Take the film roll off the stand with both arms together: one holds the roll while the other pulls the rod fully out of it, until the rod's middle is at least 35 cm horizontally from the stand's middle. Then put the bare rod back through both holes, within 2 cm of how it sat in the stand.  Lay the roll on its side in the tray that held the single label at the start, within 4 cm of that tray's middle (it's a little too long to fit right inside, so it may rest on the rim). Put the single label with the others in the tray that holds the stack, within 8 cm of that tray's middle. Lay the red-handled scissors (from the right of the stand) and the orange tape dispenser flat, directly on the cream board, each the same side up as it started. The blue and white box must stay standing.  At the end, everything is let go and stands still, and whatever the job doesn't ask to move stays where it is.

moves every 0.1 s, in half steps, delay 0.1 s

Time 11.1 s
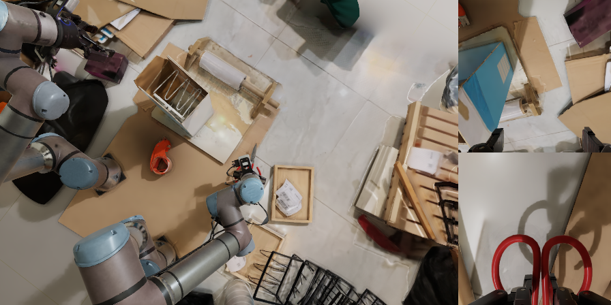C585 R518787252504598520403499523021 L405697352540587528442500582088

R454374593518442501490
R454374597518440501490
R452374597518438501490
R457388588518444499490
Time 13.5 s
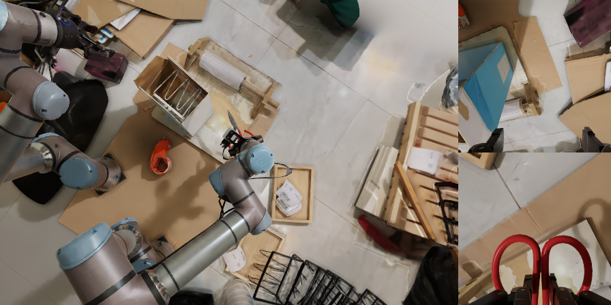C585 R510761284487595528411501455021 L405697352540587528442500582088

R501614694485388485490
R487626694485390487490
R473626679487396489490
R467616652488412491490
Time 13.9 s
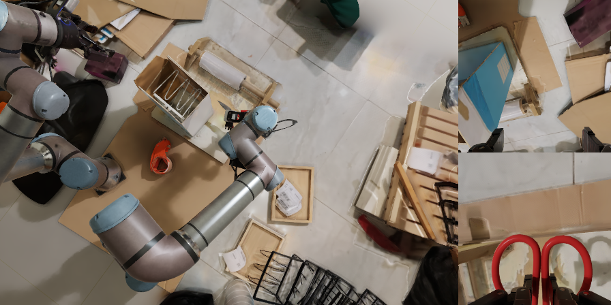C585 R511773307484598515439502421021 L405697352540587528442500582088

R469594612490432495490
R478564573494456498490
R486540541496474500490
R493524522498486500490
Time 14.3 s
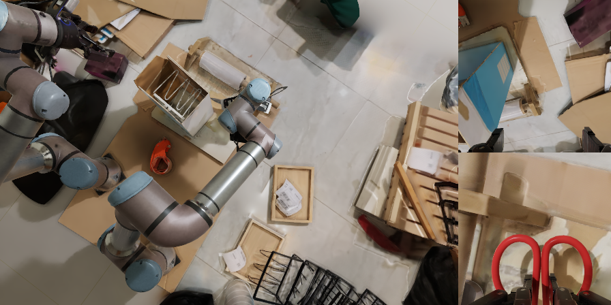C585 R508784322483598506466500406021 L405697352540587528442500582088

R495514510498494500490
R498510504
R498508500
R498506500
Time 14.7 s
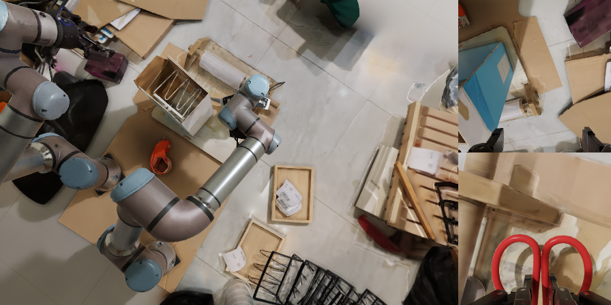C585 R507786324483598505470500405021 L405697352540587528442500582088

hold
hold
hold
hold
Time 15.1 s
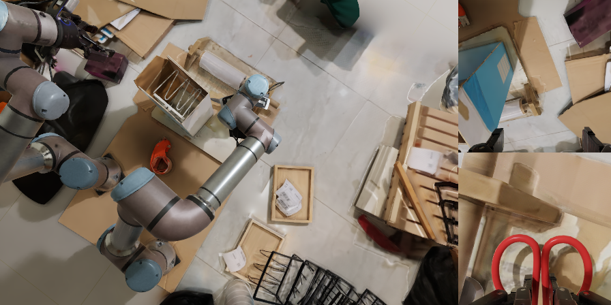C585 R507787324483598505470499405021 L405697352540587528442500582088

hold
R502510500
R502522500
R502534500
R500532498
R500538498
R500540498
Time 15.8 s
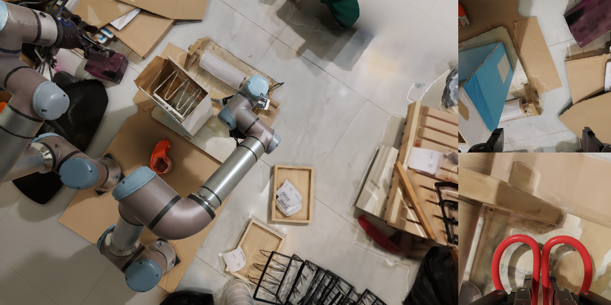C585 R507789324483598505470500405021 L405697352540587528442500582088

R500542498
R500534498
R500524498
R500514498500500500519
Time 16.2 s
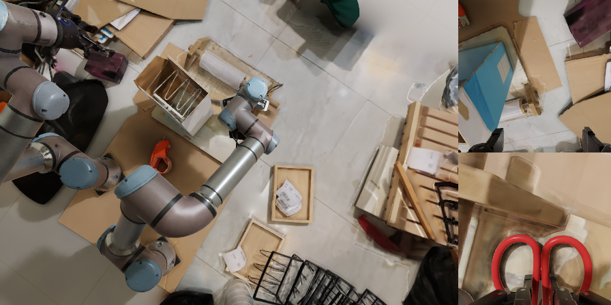C585 R507794324483598505470500405021 L405697352540587528442500582088

R500508498500500500519
R500506498500500500519
R500506498500500500519
R500504498500500500517
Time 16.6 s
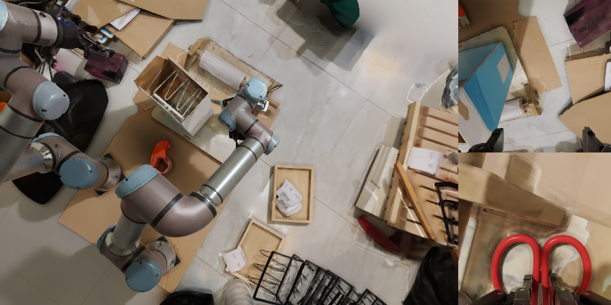C585 R507795324484599505470500405030 L405697352540587528442500582088

hold
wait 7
R498474500
R498452498
R499420478498506496540
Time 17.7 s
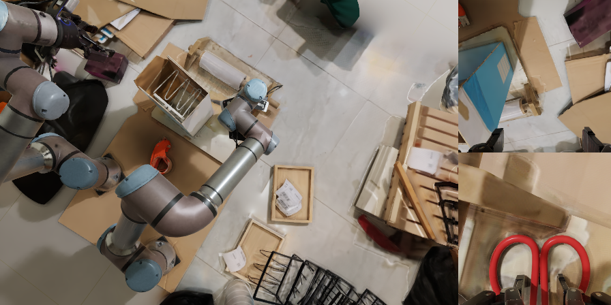C585 R507795324484599505470500405040 L405697352540587528442500582088

R500394460496514492540
R501398444495520490540
R500410434495524490540
R499438448494518492537
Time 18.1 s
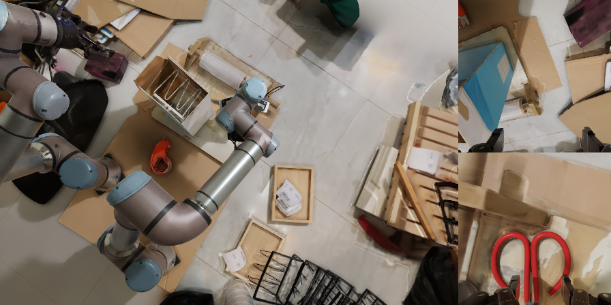C585 R507784320486599505466500406058 L405697352540587528442500582088

R500462464496512494522
R499480480498506496508
R501492490500504498508
R500496494
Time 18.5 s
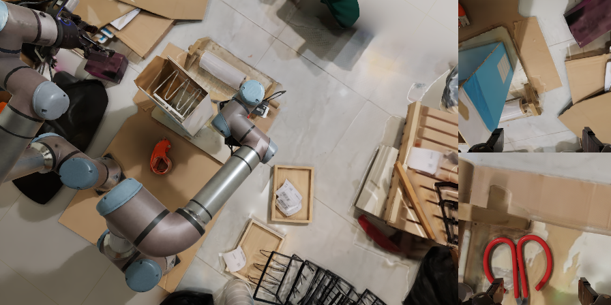C585 R507778315489599504460499408086 L405697352540587528442500582088

hold
hold
hold
hold
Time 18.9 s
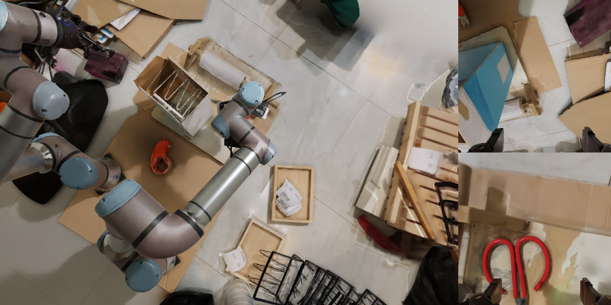C585 R507778314490599504460500409087 L405697352540587528442500582088

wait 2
R509500490498502500500
R533500458498506496500
R568498406494514492500
R606496338493524486500
R636496270489536481500
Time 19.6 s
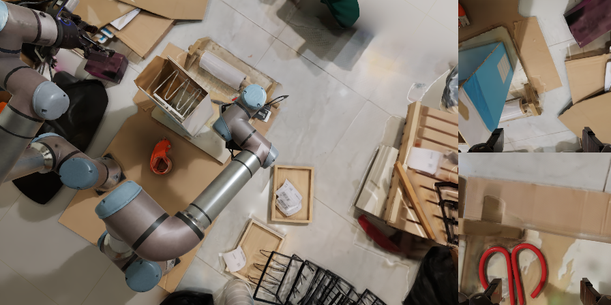C585 R511778310491600504457499410087 L405697352540587528442500582088

R612496300491530485500
R617498250489538481500
R581500310491528485500
R585502249487538483500
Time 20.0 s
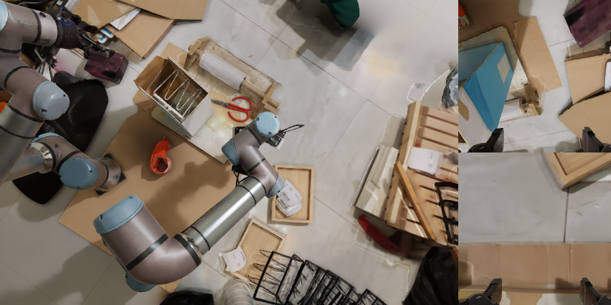C585 R525777284499600500445500416087 L405697352540587528442500582088

R560502305491528487500
R556504237485540483500
R536502294489530487500
R526506227483542483500
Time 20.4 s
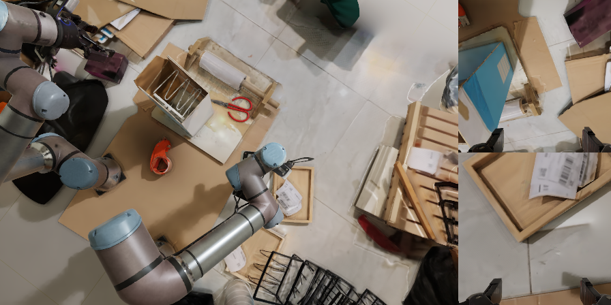C585 R534777257505600496434500425087 L405697352540587528442500582088

R512506288487532487500
R492510229481542485500
R488508291485532489500
R461514239481542487500
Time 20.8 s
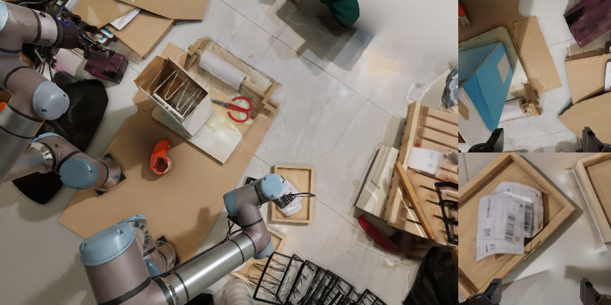C585 R536778228509599488423500436087 L405697352540587528442500582088

R464512302485532489500
R434516260481542489500
R401520240477548489500
R412518288481540491500
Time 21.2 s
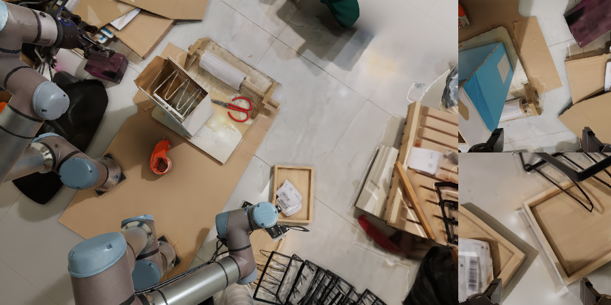C585 R532779200512597480414500449087 L405697352540587528442500582088

R389522283479542491500
R374524298479542491500
R365526312478542493500
R369524340480538495500
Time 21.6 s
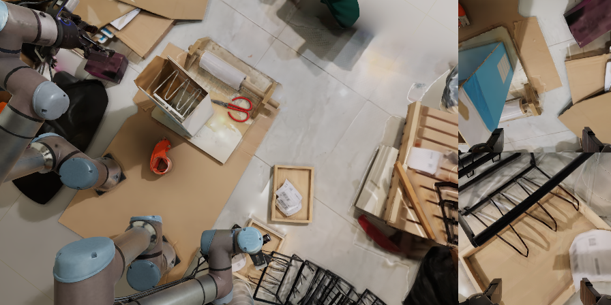C585 R519782173511594469406500466087 L405697352540587528442500582088

R395520382484530497500
R428514424490520497500
R456508457494512500500
R477504479496506500500
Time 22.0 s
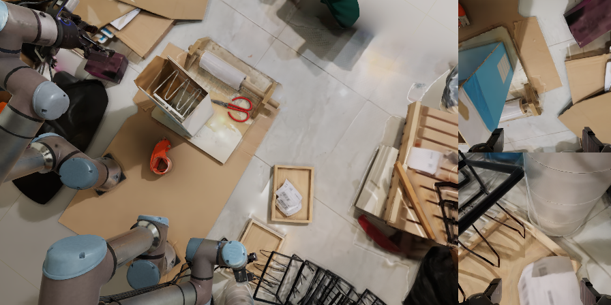C585 R506784157508592461402500479087 L405697352540587528442500582088

R489502489
R494500496
hold
hold
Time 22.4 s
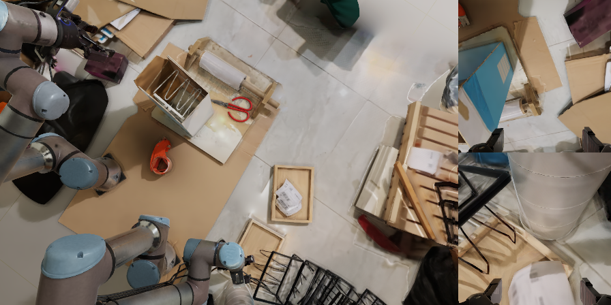C585 R504785156508591460402500480087 L405697352540587528442500582088

hold
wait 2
R502472504498502500500
R502442506496504500500
R505422522486514503500
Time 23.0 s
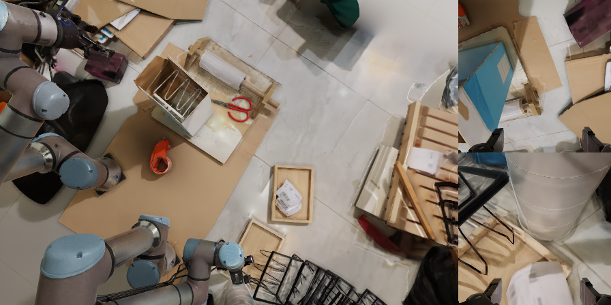C585 R504784155507591460402499481087 L405697352540587528442500582088

R504410536474524504500
R503418544470530506500
R503428546468530506500
R504450534476522505500
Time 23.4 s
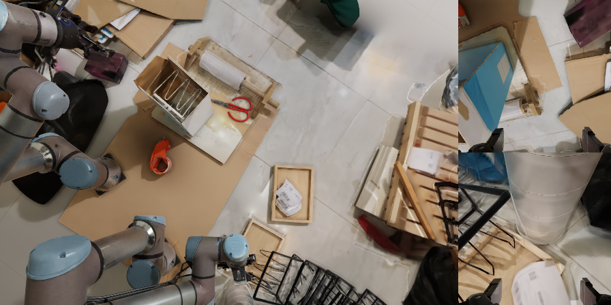C585 R504774159502588452401496489087 L405697352540587528442500582088

R505468522484514503500
R503482512490508501500
R504492506496504500500
R502496504
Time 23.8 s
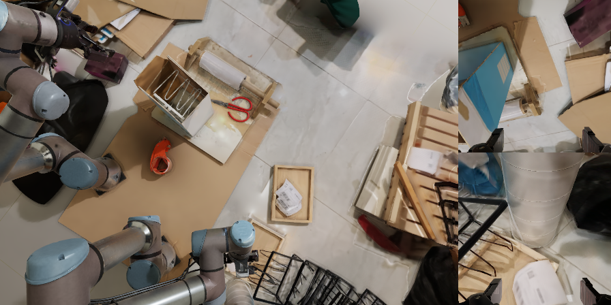C585 R504770162496583445400494497087 L405697352540587528442500582088

hold
hold
R502502500500504496500
R500504498500510494500
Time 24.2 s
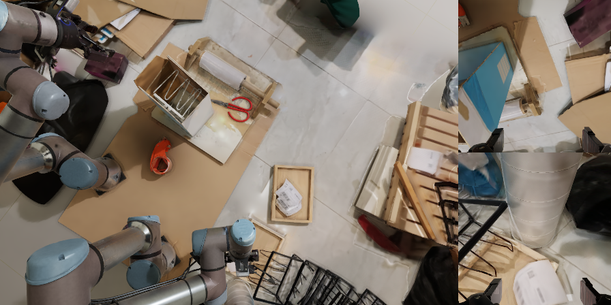C585 R504769162496583444400494498087 L405697352540587528442500582088

R500506496503518488500
R498510494503526484500
R496512492505536478500
R497516490506544474500
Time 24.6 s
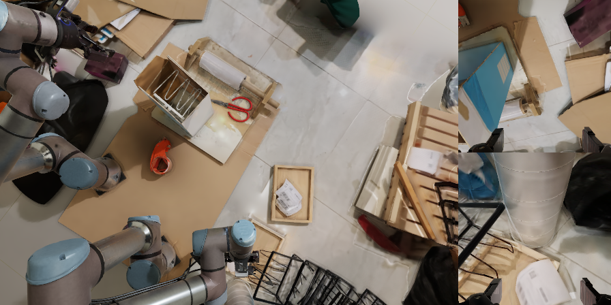C585 R505770162496583445400499505087 L405697352540587528442500582088

R495518490508552470500
R495518488508558466500
R495520488508564462500
R495520488508572460500
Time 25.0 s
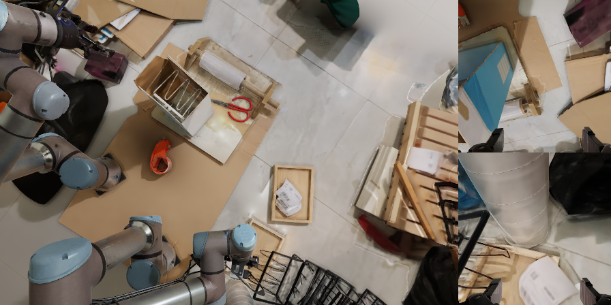C585 R504772161495585448404510525087 L405697352540587528442500582088

R497522486508578458500
R497522486509584456500
R497524484509588454500
R497524484509592452500
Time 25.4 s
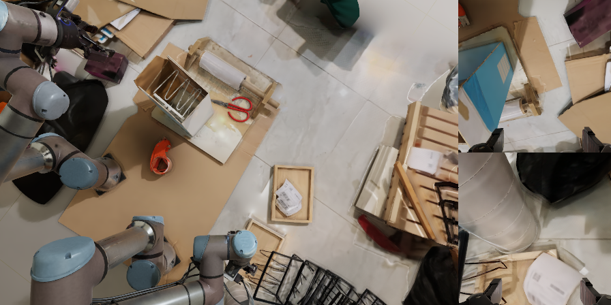C585 R504774160495588453419524554087 L405697352540587528442500582088

R497524484511596453500
R497524484511598453500
R497524484511600453500
R497524484511602453500
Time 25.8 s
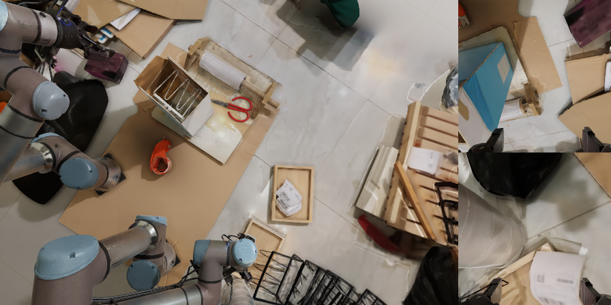C585 R504777158495591458453535581087 L405697352540587528442500582088

R497522484511604455500
R497522486511606455500
R499520486511606457500
R499520486510606459500
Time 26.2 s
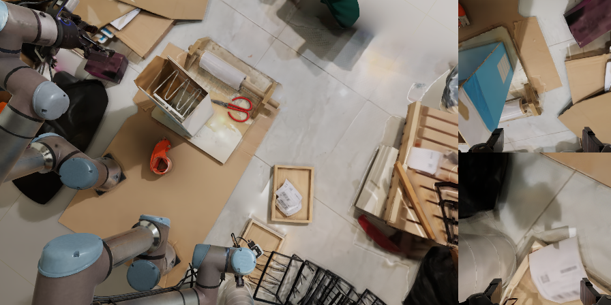C585 R504779156496593464498536593087 L405697352540587528442500582088

R499518486510604461500
R501518486510602463500
R501516486510598465500
R501516486512596465500
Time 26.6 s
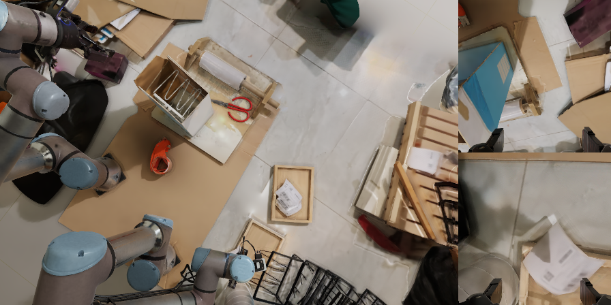C585 R504782154498595469544528585087 L405697352540587528442500582088

R501514488512590467500
R501514488512586471500
R501512490510580473500
R501510490509576477500
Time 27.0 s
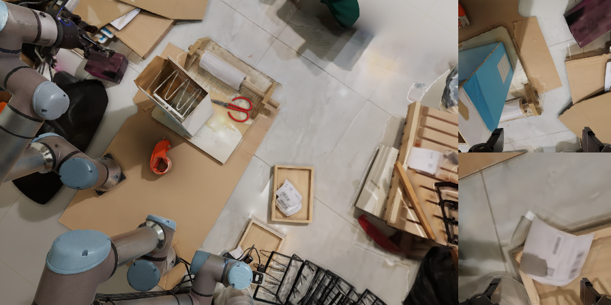C585 R504783153500597474576516563087 L405697352540587528442500582088

R501510490509568479500
R500508492509562481500
R500508492507552482500
R500506494507544486500
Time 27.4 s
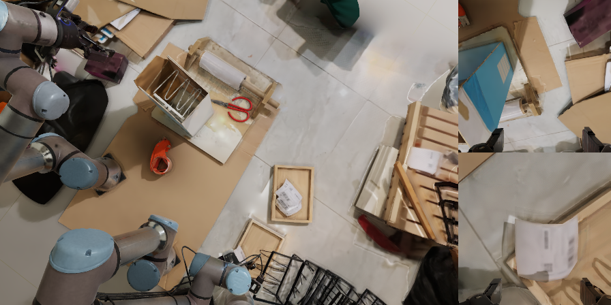C585 R505784152502597478592507538087 L405697352540587528442500582088

R500504496505534488500
R498504498504524492500
R498502498502516496500
R498502498502510498500
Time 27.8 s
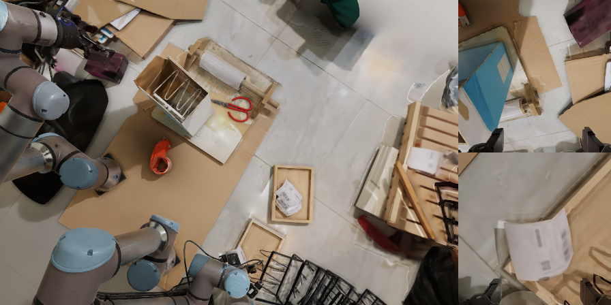C585 R505785151504598479597501523087 L405697352540587528442500582088

hold
hold
hold
hold
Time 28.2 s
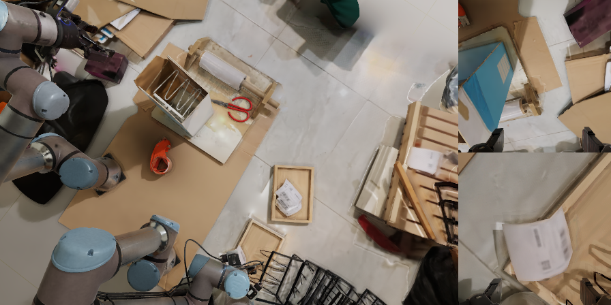C585 R505785151504598480598500520087 L405697352540587528442500582088

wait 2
R498510504496498498500
R498522508492498498500
R500532508490500497500
R500542508488500497500
R500546506488500497500
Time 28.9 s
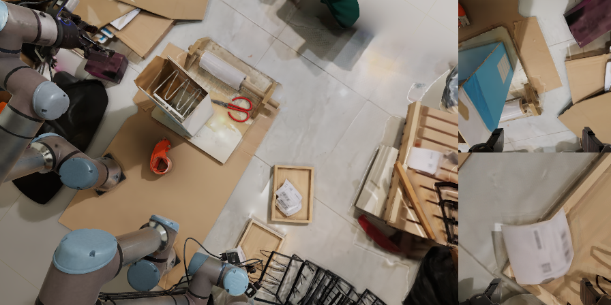C585 R505787151505597478598500520087 L405697352540587528442500582088

R500544504490500499500
R500544500494500500500
R500542496
R500532496
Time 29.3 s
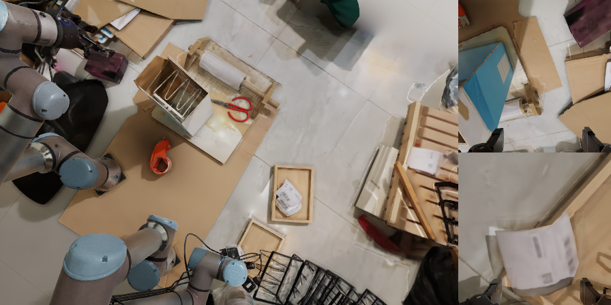C585 R505792152505596474598500519087 L405697352540587528442500582088

R500522496
R492512498
R486506499
R478502501
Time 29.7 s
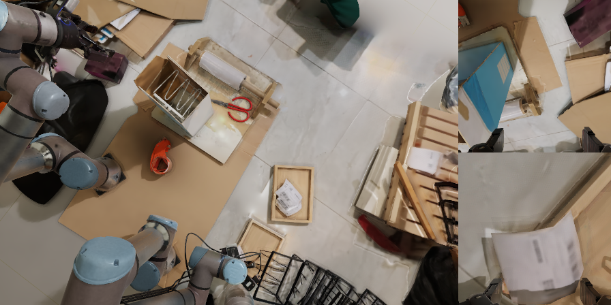C585 R505796151505596474598500519087 L405697352540587528442500582088

R472500500
R470500500
R470500500
R478508499
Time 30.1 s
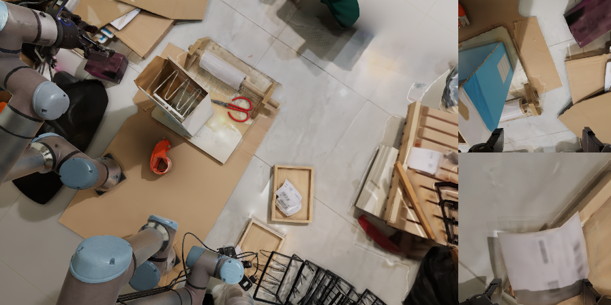C585 R502796151505596474598500519087 L405697352540587528442500582088

R488514497
R494514498
R498512498
R500508498498500500460
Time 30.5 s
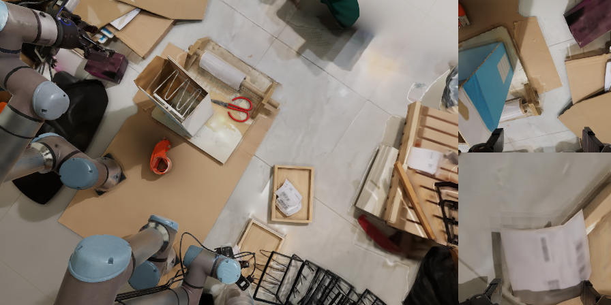C585 R500797151505596473598500519087 L405697352540587528442500582088

R500504500498500500460
R500502500498500500460
hold
R500500500500500500460
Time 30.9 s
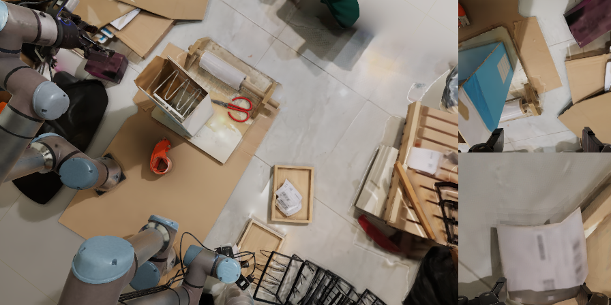C585 R500798151505596473598500519074 L405697352540587528442500582088

R500500500500500500460
R500500500500500500460
R500500500500500500460
R500500500500500500460
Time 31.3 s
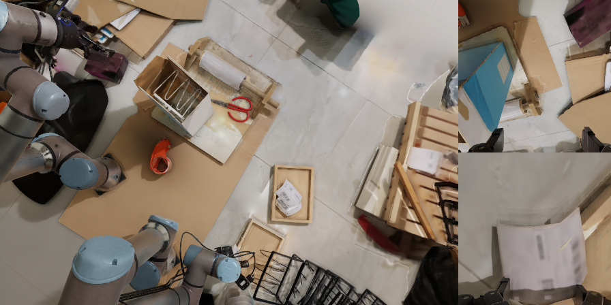C585 R500798151505596473598500519070 L405697352540587528442500582088

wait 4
R502472502
R504444504
R525412525502508500490
R547386547502516500490
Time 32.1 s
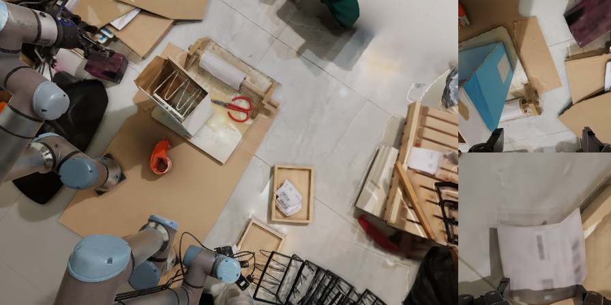C585 R500795151505596473598501519070 L405697352540587528442500582088

R568376570502524500490
R581372587502530500490
R590372599502534500490
R572402578502526500490
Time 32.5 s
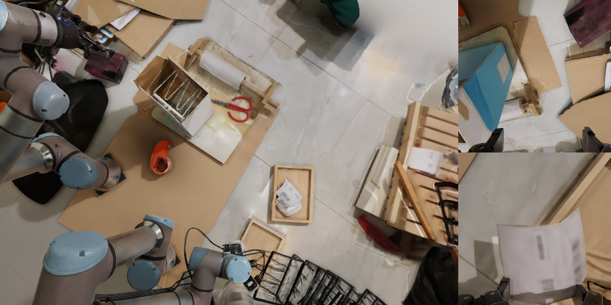C585 R507782158502596474599501511070 L405697352540587528442500582088

R573406582502526500490
R566418574502524500490
R566420572500524500490
R549440553500518500490
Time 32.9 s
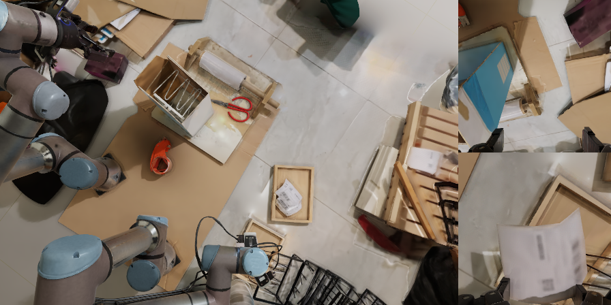C585 R516770168499597474600501499070 L405697352540587528442500582088

R534460536500512500490
R519476521500506500490
R511488511
R506494504
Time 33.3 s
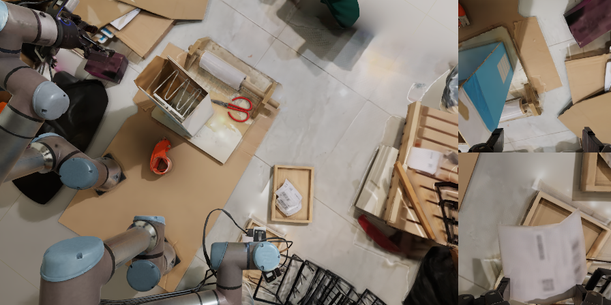C585 R520765173497597474600501493070 L405697352540587528442500582088

R504496502
hold
hold
hold
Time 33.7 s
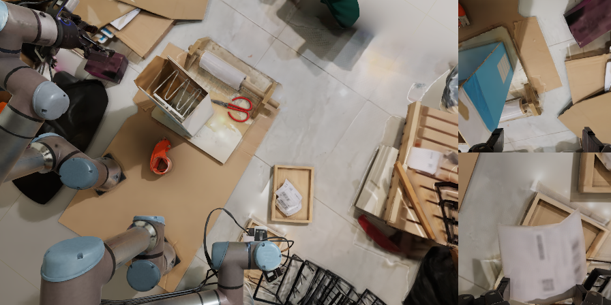C585 R521764174497597474600501493070 L405697352540587528442500582088

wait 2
R512500507
R548500529500502500490
R598504564
R652514607500506500490
R695536654498508500490
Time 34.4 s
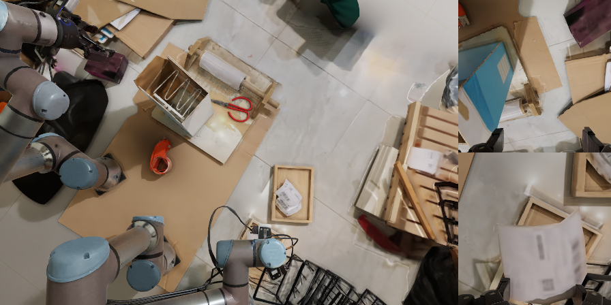C585 R526764177497597474600501492070 L405697352540587528442500582088

R662534634498506500490
R673558666498506500490
R667582690498506500490
R629570656
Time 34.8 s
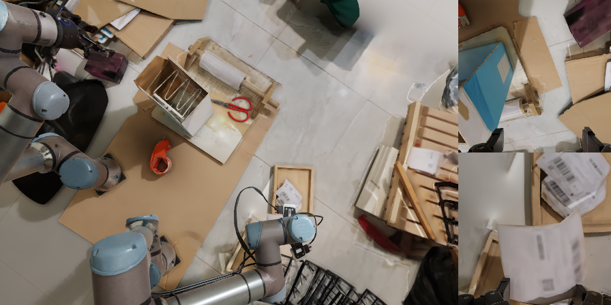C585 R548768194496596474599501490070 L405697352540587528442500582088

R620588671498506500490
R601590664498506500490
R578582641
R554562603
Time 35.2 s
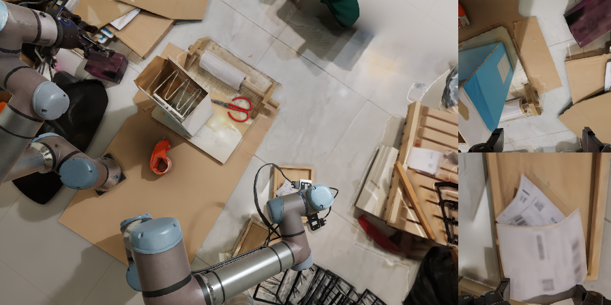C585 R563778214496596473599501487070 L405697352540587528442500582088

R530540564
R516522533
R507512516
R504506508
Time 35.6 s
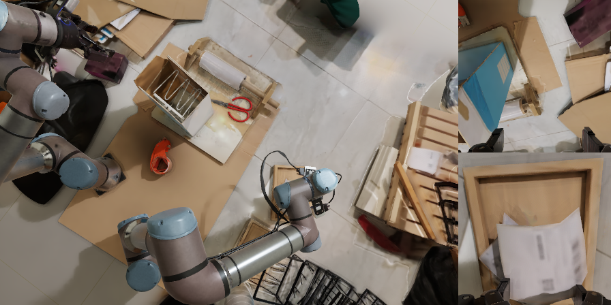C585 R568783224496596473599500486070 L405697352540587528442500582088

R500504504
hold
hold
hold
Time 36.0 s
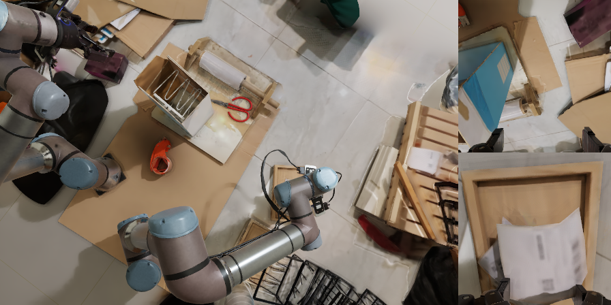C585 R568784225496596473599501486070 L405697352540587528442500582088

hold
R500510498
R500522498
R500534498
R500534498
R500538498
R500540498
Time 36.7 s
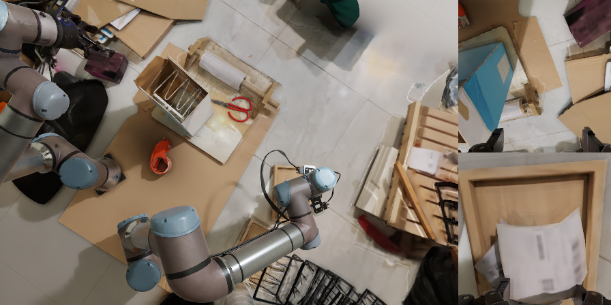C585 R568787225496596473599500486070 L405697352540587528442500582088

R498542498
R498532498
R498522498
R498514498500500500518
